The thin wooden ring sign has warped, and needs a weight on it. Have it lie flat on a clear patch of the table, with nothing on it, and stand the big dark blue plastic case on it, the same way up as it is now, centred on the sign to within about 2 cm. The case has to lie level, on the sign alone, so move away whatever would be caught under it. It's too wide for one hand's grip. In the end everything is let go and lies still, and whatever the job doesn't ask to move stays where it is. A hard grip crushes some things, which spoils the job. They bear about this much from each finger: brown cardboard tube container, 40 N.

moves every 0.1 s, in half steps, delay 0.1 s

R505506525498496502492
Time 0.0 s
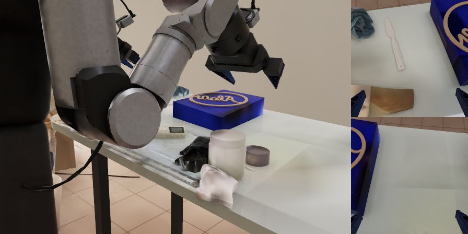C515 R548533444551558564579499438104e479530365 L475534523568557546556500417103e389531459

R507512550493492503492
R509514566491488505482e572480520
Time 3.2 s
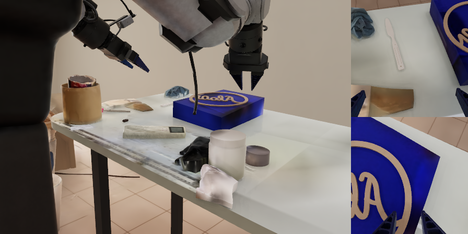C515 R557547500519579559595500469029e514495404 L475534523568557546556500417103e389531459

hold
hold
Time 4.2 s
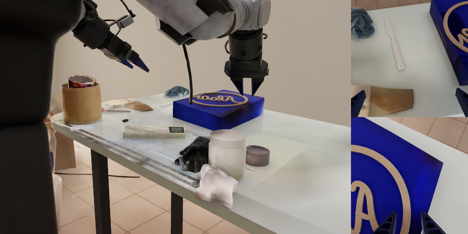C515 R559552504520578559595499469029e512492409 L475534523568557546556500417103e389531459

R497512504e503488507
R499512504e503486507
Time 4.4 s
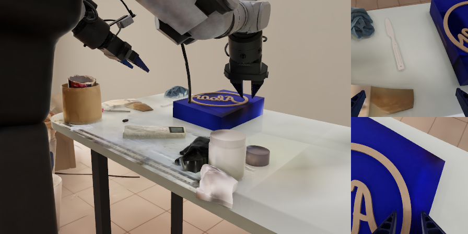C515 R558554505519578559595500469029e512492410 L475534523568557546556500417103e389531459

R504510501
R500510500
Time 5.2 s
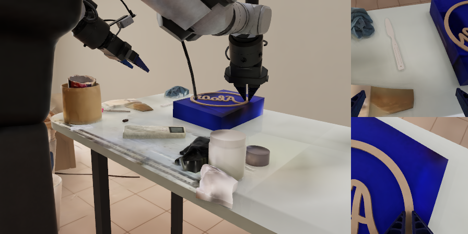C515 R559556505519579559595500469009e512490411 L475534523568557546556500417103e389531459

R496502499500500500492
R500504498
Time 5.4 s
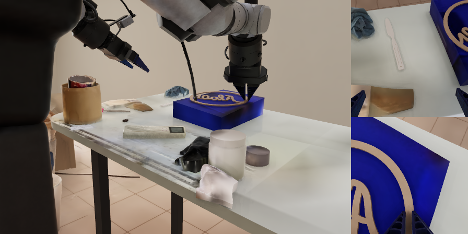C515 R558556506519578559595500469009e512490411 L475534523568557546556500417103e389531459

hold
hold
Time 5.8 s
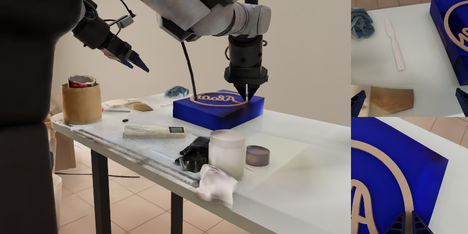C515 R559557505519579559595500469009e512490411 L475534523568557546556500417103e389531459

R498488498
R499476496
R505468493
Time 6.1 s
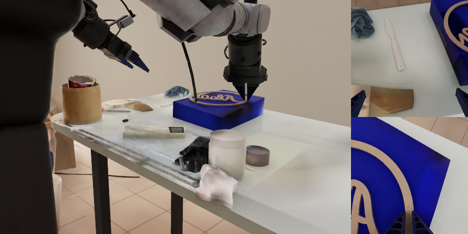C515 R558555505519579559595500469009e512490410 L475534523568557546556500417103e389531459

R505468493
R505480495
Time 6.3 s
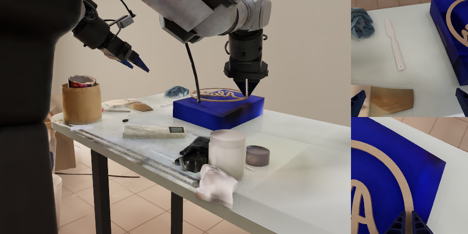C515 R558552504519579559595500469009e513491409 L475534523568557546556500417103e389531459

R502494498
hold
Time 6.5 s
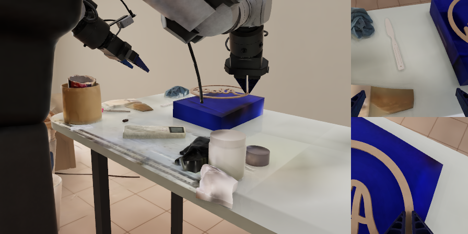C515 R558550504519579559595500470009e514491408 L475534523568557546556500417103e389531459

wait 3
R516500472500506500492
R532498446500510500492
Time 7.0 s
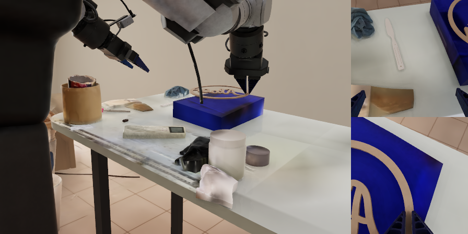C515 R559550503519579559595500469009e515491407 L475534523568557546556500417103e389531459

R540502433500512500492
R535498438500510500492
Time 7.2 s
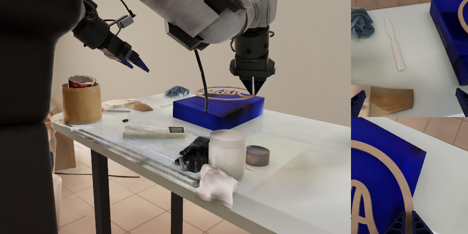C515 R563550497522579558594500465009e517494402 L475534523568557546556500417103e389531459

R533500438500510500492
R535498438500512500492
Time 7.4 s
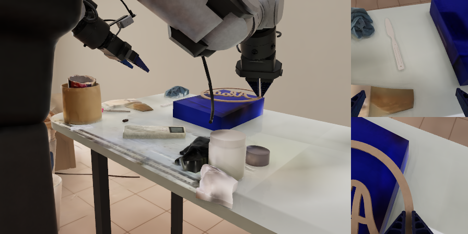C515 R566550491524579557592500461009e519497397 L475534523568557546556500417103e389531459

R535500436500512500492
R535498438500512500492
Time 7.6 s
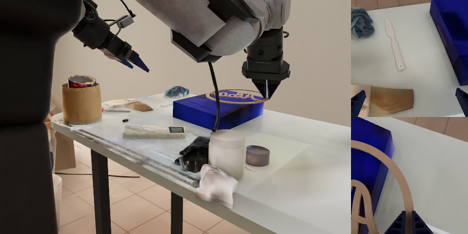C515 R570550484526579556590500457009e520498392 L475534523568557546556500417103e389531459

R535500436500512500492
R533500436500510500492
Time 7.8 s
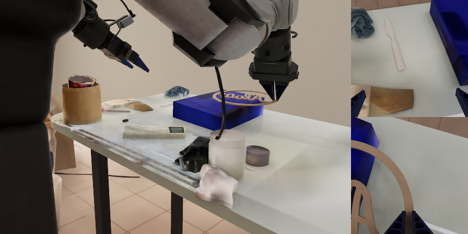C515 R574550478529579554588500453009e521500387 L475534523568557546556500417103e389531459

R533500436500510500492
R533500438500512500492
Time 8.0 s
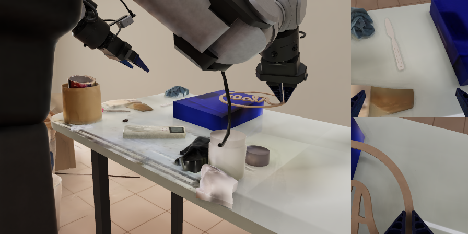C515 R577550471531579553587500450009e522501382 L475534523568557546556500417103e389531459

R533500438500512500492
R533500438500512500492
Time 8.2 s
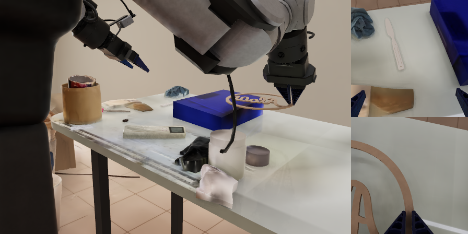C515 R581550465533579552584500446009e523501378 L475534523568557546556500417103e389531459

R531518442502510500492
R528538447502510500492
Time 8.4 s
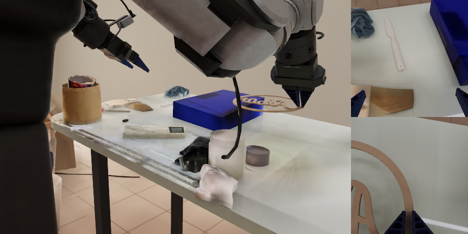C515 R584551459535579551582500443009e523502374 L475534523568557546556500417103e389531459

R517534464500506502492
R508538485
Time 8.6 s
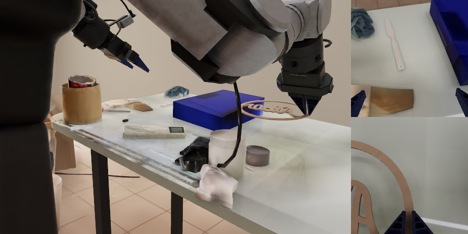C515 R586555454537579550580500440009e522503371 L475534523568557546556500417103e389531459

R504542501e485518508
R496548497e483520508
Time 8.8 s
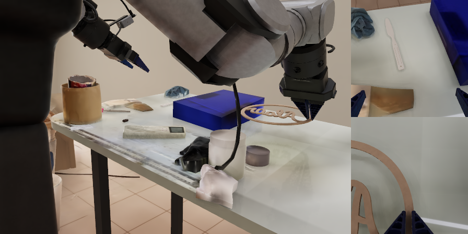C515 R587558453537579550580500440009e521504370 L475534523568557546556500417103e389531459

R498536500
R502528498
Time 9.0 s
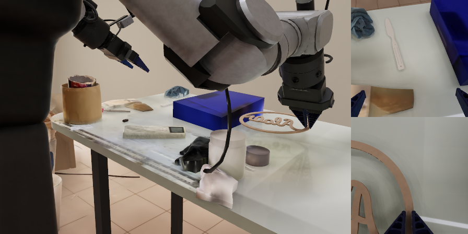C515 R587563453536579549580501440009e520506371 L475534523568557546556500417103e389531459

R500526500
R500522500
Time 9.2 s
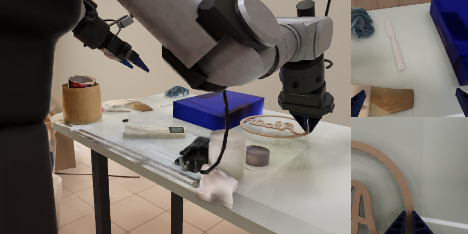C515 R587565453537579550580501440009e519507372 L475534523568557546556500417103e389531459

R500516500
R500514500
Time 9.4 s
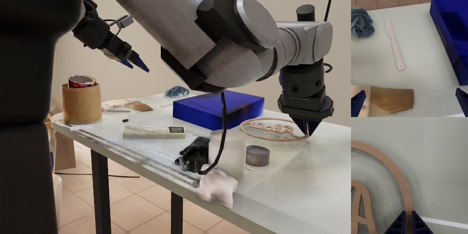C515 R587567453537579549580501440009e519507372 L475534523568557546556500417103e389531459

R498514502
R498514502
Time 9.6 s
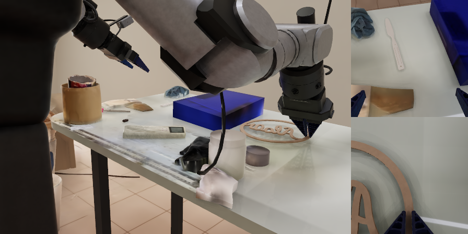C515 R587568453537579549580501440009e519507372 L475534523568557546556500417103e389531459

R500514500
R500512500
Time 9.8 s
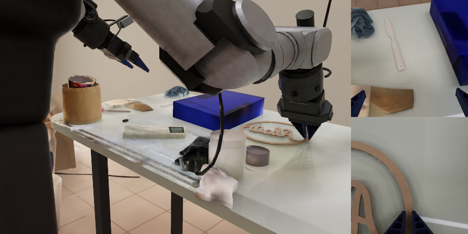C515 R587570453537579549580501440009e518508372 L475534523568557546556500417103e389531459

R498508500
R498504500
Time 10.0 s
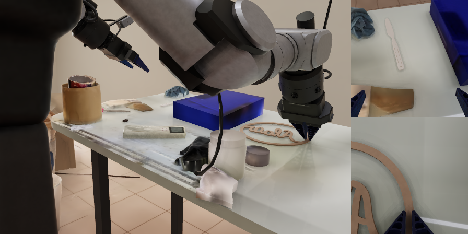C515 R587570453537579550580501440009e518508372 L475534523568557546556500417103e389531459

R498504500
R498504500
R498504500
R498504500
R498504500
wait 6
R503500505
R507498509
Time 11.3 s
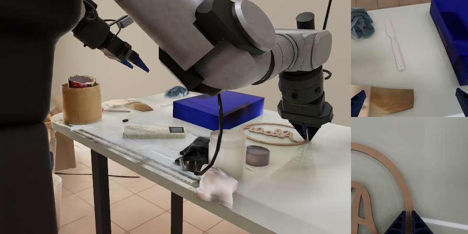C515 R587570453537579550580501440009e518508373 L475534523568557546556500417103e389531459

R506498511
R503498508
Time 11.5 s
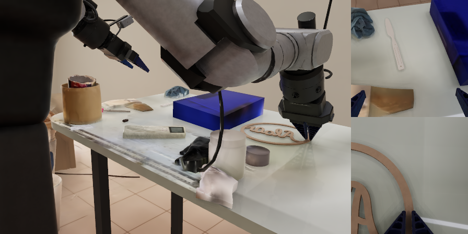C515 R588570454537579549580500440009e519507374 L475534523568557546556500417103e389531459

R503498508
R506500511
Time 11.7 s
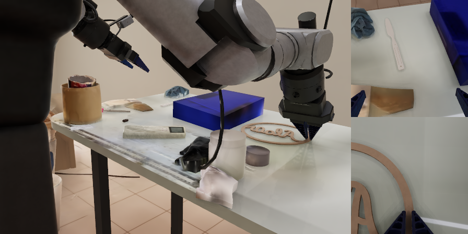C515 R589570454537579549580500440009e519507375 L475534523568557546556500417103e389531459

R506502513
R506502511
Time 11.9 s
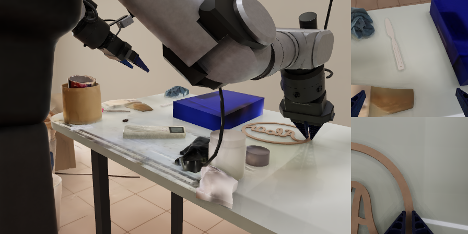C515 R589570455537579549580500440009e519506376 L475534523568557546556500417103e389531459

R503502507
R500502502500500500518
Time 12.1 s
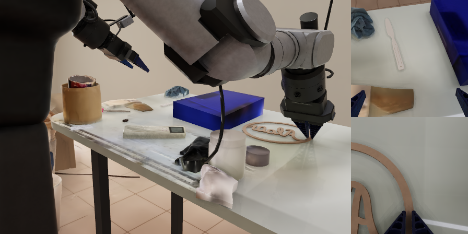C515 R590570456537579550580500440009e519505378 L475534523568557546556500417103e389531459

R498502502500500500518
R498502500500500500514
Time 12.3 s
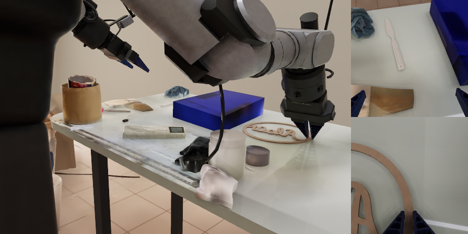C515 R590570457537579550580500440017e520505378 L475534523568557546556500417103e389531459

hold
hold
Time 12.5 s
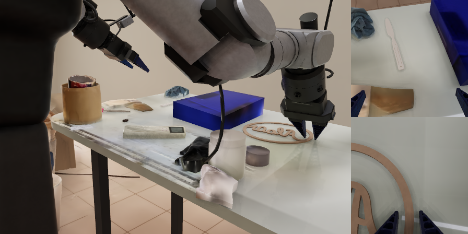C515 R590570457537579550580500440025e519505378 L475534523568557546556500417103e389531459

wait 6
R493472503502500502500
R487444506504498503500
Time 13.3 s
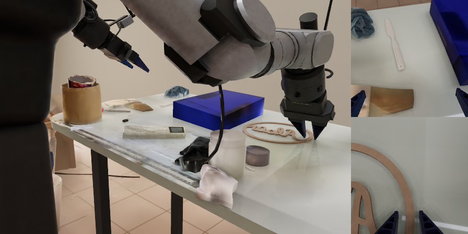C515 R590570457537578550580500440025e519505378 L475534523568557546556500417103e389531459

R478412525512492504516
R462400543517488507516
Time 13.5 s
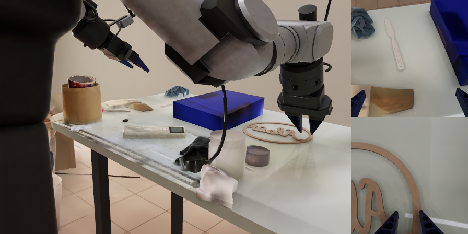C515 R587565457533579551581504441028e520505376 L475534523568557546556500417103e389531459

R456424550517486508529
R456452550517486507521
